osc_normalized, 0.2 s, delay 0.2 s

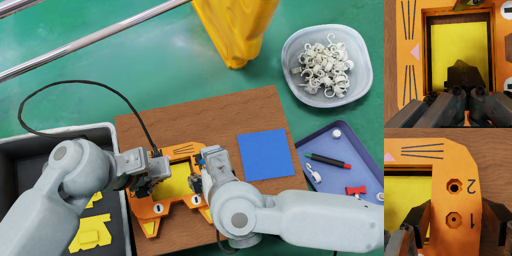R 370 -28 195, 48 5 -88, 7 -100 -1, 55. L 368 72 215, 7 -45 -89, -100 0 -8, 0. Camera 114 61 1193, 35 -8 -94, -21 -98 0

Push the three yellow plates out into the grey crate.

[0.167, 0.028, -0.019, 0.000, 0.000, 0.000, 0.21, -0.019, -0.020, 0.005, 0.047, -0.206, -0.050, 1.00]
